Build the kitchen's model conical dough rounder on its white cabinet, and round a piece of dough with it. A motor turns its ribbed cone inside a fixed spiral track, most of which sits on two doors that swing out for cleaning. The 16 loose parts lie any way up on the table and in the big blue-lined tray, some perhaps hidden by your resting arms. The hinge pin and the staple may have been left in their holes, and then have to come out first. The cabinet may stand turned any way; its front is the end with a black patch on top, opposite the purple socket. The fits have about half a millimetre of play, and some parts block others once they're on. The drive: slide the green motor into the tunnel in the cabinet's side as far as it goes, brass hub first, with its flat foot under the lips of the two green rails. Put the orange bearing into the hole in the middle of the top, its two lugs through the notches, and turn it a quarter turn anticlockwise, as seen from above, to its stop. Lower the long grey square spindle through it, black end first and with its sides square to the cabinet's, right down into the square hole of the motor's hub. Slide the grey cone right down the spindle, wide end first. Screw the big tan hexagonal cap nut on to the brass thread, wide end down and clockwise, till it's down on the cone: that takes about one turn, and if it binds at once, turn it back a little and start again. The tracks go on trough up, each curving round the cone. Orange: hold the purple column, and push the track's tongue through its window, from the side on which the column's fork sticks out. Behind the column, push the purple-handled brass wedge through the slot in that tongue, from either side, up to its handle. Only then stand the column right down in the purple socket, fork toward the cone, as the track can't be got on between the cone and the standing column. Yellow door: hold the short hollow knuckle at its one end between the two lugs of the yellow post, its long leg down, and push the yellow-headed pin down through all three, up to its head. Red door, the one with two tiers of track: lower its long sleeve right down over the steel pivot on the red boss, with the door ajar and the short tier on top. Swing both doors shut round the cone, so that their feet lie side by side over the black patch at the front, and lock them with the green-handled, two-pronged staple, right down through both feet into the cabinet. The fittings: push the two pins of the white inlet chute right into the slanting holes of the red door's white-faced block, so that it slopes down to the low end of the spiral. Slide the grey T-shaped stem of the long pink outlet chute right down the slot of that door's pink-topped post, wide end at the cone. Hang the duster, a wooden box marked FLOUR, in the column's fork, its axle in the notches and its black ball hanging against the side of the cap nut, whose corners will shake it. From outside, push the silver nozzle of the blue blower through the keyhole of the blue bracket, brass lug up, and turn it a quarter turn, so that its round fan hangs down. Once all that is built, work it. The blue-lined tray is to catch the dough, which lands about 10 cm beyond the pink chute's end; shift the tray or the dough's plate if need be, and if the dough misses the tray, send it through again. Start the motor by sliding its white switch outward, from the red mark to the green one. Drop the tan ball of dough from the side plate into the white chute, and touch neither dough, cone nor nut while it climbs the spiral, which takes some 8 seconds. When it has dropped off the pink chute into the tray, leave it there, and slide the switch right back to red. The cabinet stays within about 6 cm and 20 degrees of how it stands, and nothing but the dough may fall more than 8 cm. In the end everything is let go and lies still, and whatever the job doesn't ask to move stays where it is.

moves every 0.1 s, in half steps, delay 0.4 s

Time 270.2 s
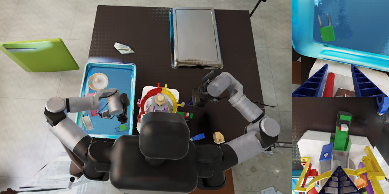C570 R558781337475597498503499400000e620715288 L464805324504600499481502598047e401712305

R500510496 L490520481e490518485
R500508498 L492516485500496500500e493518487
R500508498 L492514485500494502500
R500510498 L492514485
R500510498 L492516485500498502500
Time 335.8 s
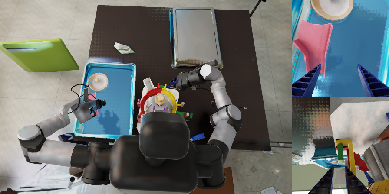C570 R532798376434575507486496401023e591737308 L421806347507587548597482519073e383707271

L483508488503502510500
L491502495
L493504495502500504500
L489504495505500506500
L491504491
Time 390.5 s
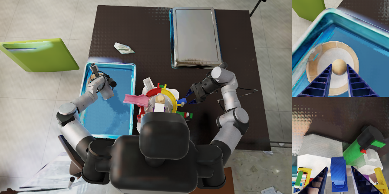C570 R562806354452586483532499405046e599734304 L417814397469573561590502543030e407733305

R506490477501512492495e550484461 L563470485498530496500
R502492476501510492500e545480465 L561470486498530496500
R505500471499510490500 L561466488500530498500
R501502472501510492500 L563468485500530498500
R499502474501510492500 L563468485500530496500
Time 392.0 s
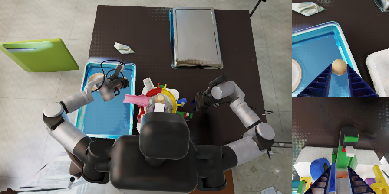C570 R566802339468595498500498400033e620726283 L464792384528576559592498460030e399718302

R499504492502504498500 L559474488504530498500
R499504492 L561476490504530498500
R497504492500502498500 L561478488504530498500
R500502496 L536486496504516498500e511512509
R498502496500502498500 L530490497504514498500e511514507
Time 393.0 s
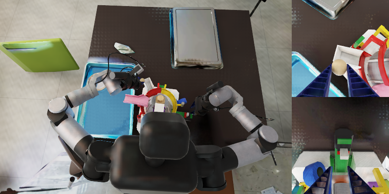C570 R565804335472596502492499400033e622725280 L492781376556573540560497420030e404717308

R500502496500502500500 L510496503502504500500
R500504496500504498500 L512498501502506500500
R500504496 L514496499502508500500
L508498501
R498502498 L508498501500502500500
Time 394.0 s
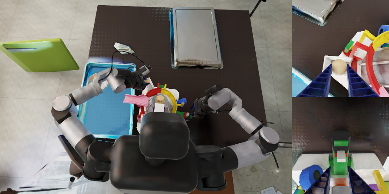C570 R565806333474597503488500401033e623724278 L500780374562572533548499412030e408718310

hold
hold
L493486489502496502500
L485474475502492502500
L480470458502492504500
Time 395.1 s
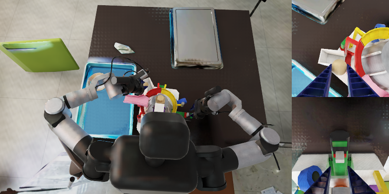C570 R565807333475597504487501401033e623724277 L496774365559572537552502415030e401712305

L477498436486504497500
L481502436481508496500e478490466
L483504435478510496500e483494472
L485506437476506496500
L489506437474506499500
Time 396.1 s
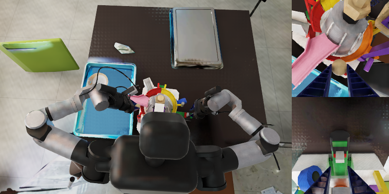C570 R565807333475597504487501401033e623724277 L486773331563577510546473415030e390704290

L505548453477478514500
L508554461481476514500
L509556471485476514500
L506534479491488509500e509534513
L507528485495490507500e509534511
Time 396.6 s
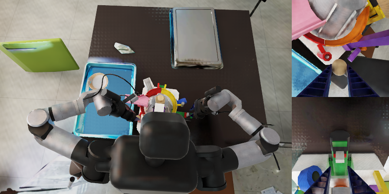C570 R565807333475597504487501401033e623724277 L486781316557582498560457433030e390706291

L507534491495484507500
L507534485493488507500
L505526489495490507500
L504520496497490506500
L504518496498492504500
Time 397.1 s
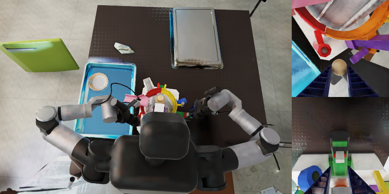C570 R565807333475597504487501401033e623724277 L488792311549587499575458449030e394714296

L504516496498494502500
L503514494
L502508498
L500508500500496504500
L500510502498494504500
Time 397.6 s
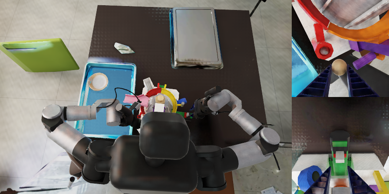C570 R565807333475597504487501401033e623724277 L489798309545589500581460458030e396719299

L504510498
L502510500500496502500
L500506500
hold
hold
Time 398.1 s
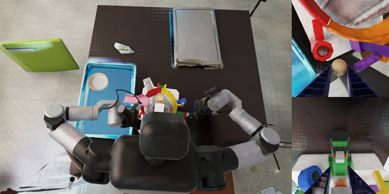C570 R565807333475597504487501401033e623724277 L490801308543590500583461461030e398722300

hold
L504502498
L508504497
L510504495498498500500
L508502497
L508502501
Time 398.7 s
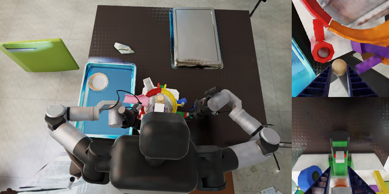C570 R565807333475597504487501401033e623724277 L490802308542591501584461462030e398723300

L510500501
L500500500
L500500500500500500500
hold
hold
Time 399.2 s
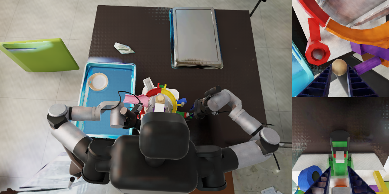C570 R565807333475597504487501401033e623724277 L491803308541591501585462463030e400724301

hold
hold
L504500500
L508500499
L510498499
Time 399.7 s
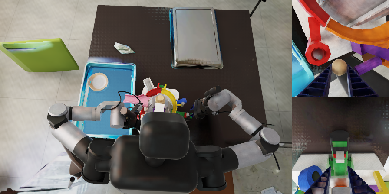C570 R565807333475597504487501401033e623724277 L491803308541591501585462463030e400725301

L512498499
L512498497
L500500500500500500500
L500500500
hold
hold
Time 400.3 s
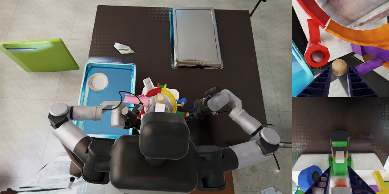C570 R565807333475597504487501401033e623724277 L492803308540592501586463464030e401725302

hold
L492490501
L484482502
L481468506500502502500
L482456504498504502500
R496508500 L491444511498508504500
R494516501 L500438516499510506500
R492524499 L509440531504514502500
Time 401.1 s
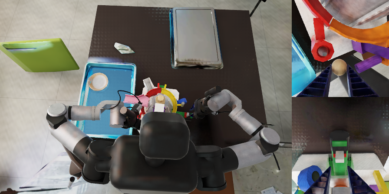C570 R565807333475597504487501401033e623724277 L490801308540592500586463464030e399722302

R492528499498500498500 L512442537508516497500
R490534497 L513448545510516495500
R488536499 L515454553513516491500e504494504
R492530499 L516460557517516488500e498502498
R494522499 L514466555519516488500
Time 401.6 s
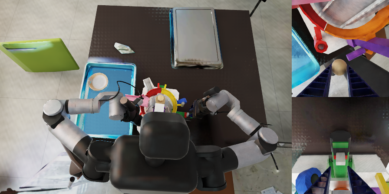C570 R564810333475597505487501401033e622727278 L489786311537593496582465455030e400714304

R498512498 L512470559521516488500
R498506498 L511474563523514486500
R500502498500500500494 L509480565523512486500
R500502498500500500494 L507484568523512488500
R500502498500500500488 L505488568525512487500
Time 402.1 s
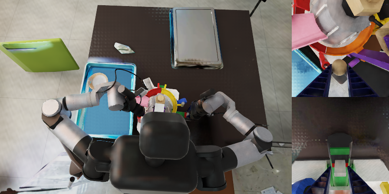C570 R562816333475597504487501401033e620731279 L493776322545590501571465439030e401711305

R500502498500500500488 L503490568525510487500
R500502498498500500488 L499498568523508490500
R500502498498500500489 L499500570523508492500
R500502500500500500494 L501506568523506494500
R500502500500500500494 L501510568522506496500e508536503
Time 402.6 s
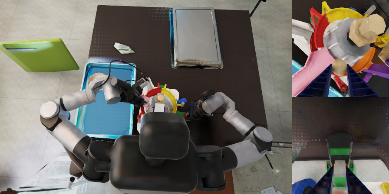C570 R562817333475597504487501401022e620731279 L497770341558580514555474421030e399713303

R508502497500500500494 L501518564518506498500e515538509
R514502497500500500504 L500520562516502498500
R514500499 L500514538510500499500
R516502498 L503516528504500502500
R516502498 L505518532506502503500
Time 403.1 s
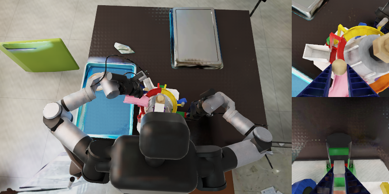C570 R562817333475597504487501401020e620731279 L498771356564573524547487413030e400718303

R516502498 L505516530506502501500
R514502499 L504512524504500502500
R514502499 L504512520
R510502499 L501506510
R510502499 L499506510
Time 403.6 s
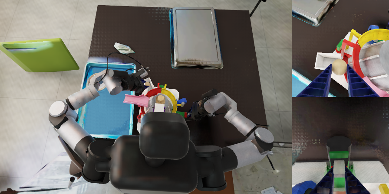C570 R564817333475597504487501401020e621730278 L499776368565570529545496411030e404723306

R510502499 L501508512502500504500
R510502499 L503508512
R508502499 L501504506
R508502499 L499506506
R510502499 L501508508
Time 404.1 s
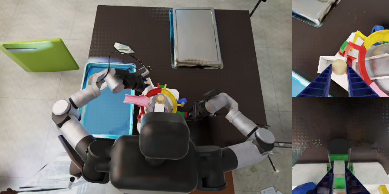C570 R566817333475597504487501401020e621730277 L501778371564570530545498411030e407725308

R510502499 L501508510
R510502499 L501506510502500502500
R510502499 L501502506
R510502499
R510500499
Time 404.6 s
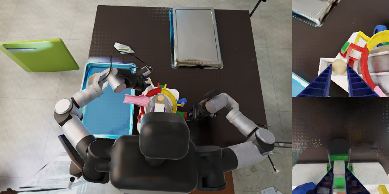C570 R566817332474597504488501401020e622730277 L502780372563571530545498411030e409726309

R510500499
R510502499
R510502499
R510502499
R510502499
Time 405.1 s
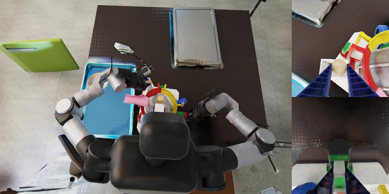C570 R566817332474596504487501401020e622730277 L502780373563571531545499411030e409726310

R510502499
R510502499
R510502499
R510502499
R510502499
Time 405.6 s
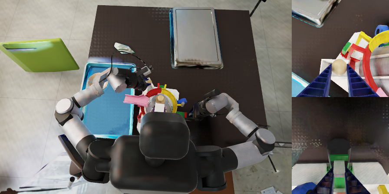C570 R566817332474596504487501401020e622730277 L502780373563571531545499411030e409726310

R510502499
R510502501
R510502501
R510502499
R510502499
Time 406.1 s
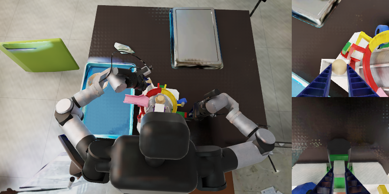C570 R566817332474596504487501401020e622730277 L502780373563571531545499411030e409726310

R510502499
R510502501
R510502501
R510502499
R510502499
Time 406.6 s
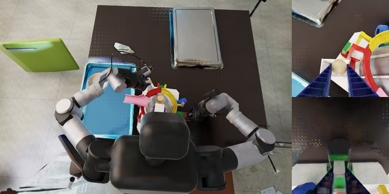C570 R566817332474596504487501401020e622730277 L502780373563571531545499411030e409726310

R510502499
R510502499
R510502499
R510502499
R510502499
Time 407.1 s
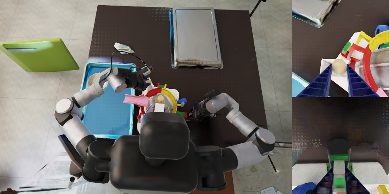C570 R566817332474596504487501401020e622730277 L502780373563571531545499411030e409726310

R510502499
R510502499
R510502499
R510502501
R510502501
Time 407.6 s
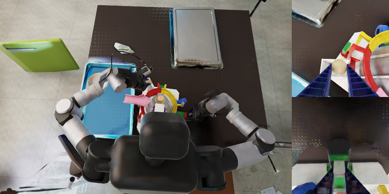C570 R566817332474596504487501401020e622730277 L502780373563571531545499411030e409726310

R510502499
R510502499
R510502499
R510502499
R510502499
R510502499
R510502499
R510502499
R510502501
R510502499
R510502499
R510502499
R510502499
R510502499
R510502499
R510502499
R510502499
R510502499
R510502499
R510502499
R510502499
R510502499
R510502499
R510502499
R510502499
R510502499
R510502499
R510502499
R510502499
R510502499
R506500499 L500518500
R502500500500500500500 L500532500
R500500500 L500532496
R502500500500500500514 L500524498
R502500500500500500513 L502524498
R500500500500500500508 L502524496
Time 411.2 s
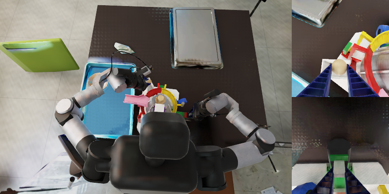C570 R566817332474596504487501401020e622730277 L502782374563571532545500411030e409727309

L502518498
L502516498
L502514498
L500514498
L500514498
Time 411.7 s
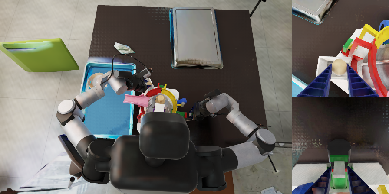C570 R566817332474596504487501401031e622730276 L502788374563571531545499411030e410730309

L502514498
L502508498
L502504498
hold
hold
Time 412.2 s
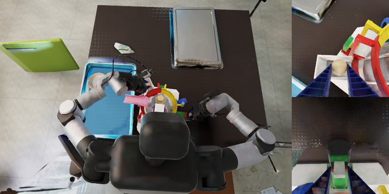C570 R566817332474596504487501401031e622730276 L502790374563571531545499411030e411731309

hold
hold
hold
hold
hold
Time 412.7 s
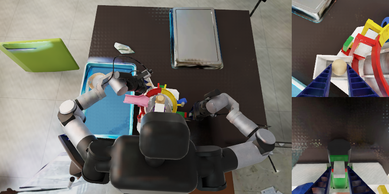C570 R566817332474596504487501401031e622730276 L502791374563571531545499411030e411732309

hold
hold
hold
hold
L500500500500500500515
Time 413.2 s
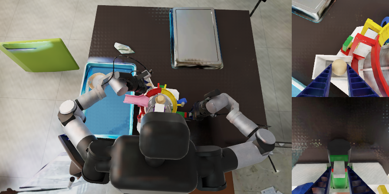C570 R566817332474596504487501401031e622730276 L502791373563571531545499411030e411732309

L500500500500500500515
L498500500500500500510
hold
hold
hold
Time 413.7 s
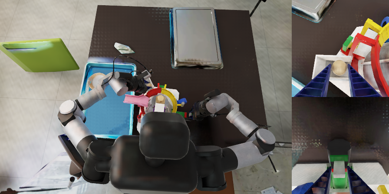C570 R566817332474596504487501401031e622730276 L502791373563571531545499411038e411732309

hold
L492490497
L485480491
L476470484
L470464481
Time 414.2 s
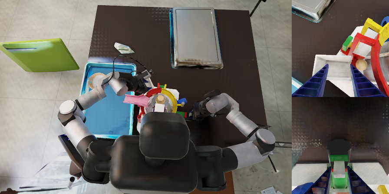C570 R566817332474596504487501401031e622730276 L502791373563571531545499411044e410731308

L472454481
L478446478500504500500
L492442483
L503440490502504500500
L507456493
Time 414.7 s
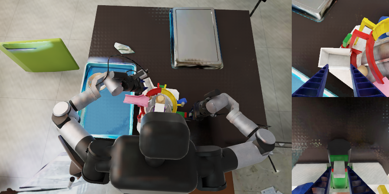C570 R566817332474596504487501401031e622730276 L497786371563571531545499411044e406728306

L504472500
L502478500
L500476502
L499480506498498500500
L499484510498494500500
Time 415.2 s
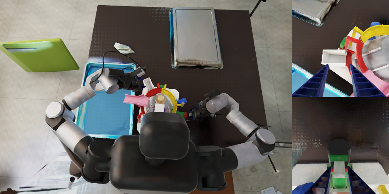C570 R566817332474596504487501401031e622730276 L494772368564571530543500410044e402720304

L501490508e504506504
L502496502e504510502
hold
hold
hold
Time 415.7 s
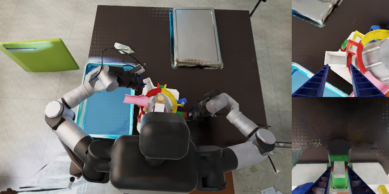C570 R566817332474596504487501401031e622730276 L494768369563571531545498411044e402718305

hold
hold
hold
hold
hold
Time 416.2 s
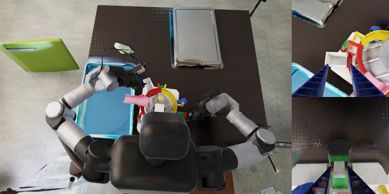C570 R566817332474596504487501401031e622730276 L495767369563571531545499411044e402720305

hold
hold
hold
hold
hold
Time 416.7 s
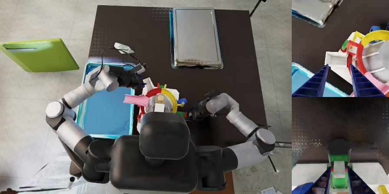C570 R566817332474596504487501401031e622730276 L494767369563571531545499411044e402720305

hold
hold
hold
hold
hold
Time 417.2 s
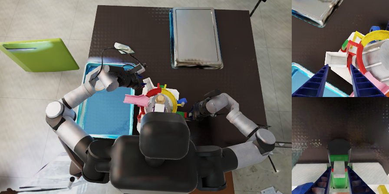C570 R566817332474596504487501401031e622730276 L494767369563571531545499411044e402720305

hold
hold
hold
hold
hold
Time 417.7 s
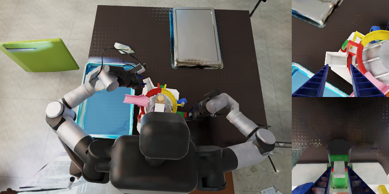C570 R566817332474596504487501401031e622730276 L494767369563571531545499411044e402720305

hold
hold
hold
hold
hold
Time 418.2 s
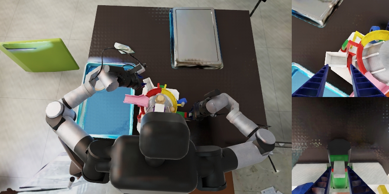C570 R566817332474596504487501401031e622730276 L494767369563571531545499411044e402720305

hold
hold
hold
hold
hold
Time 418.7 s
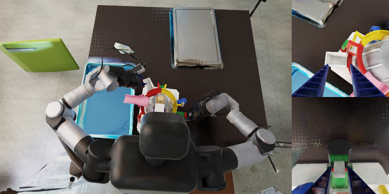C570 R566817332474596504487501401031e622730276 L495767369563571531545499411044e402720305

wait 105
R500500500500500500468
R500500500500500500468
R500500500500500500480
R500500500500500500480
R500500500500500500480
R492500501
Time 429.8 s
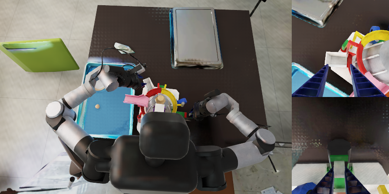C570 R566817332474596504487501401020e622730276 L495767369563571531545499411044e402720305

R486500501
R482500502
R484500502
R488500501
R490500501
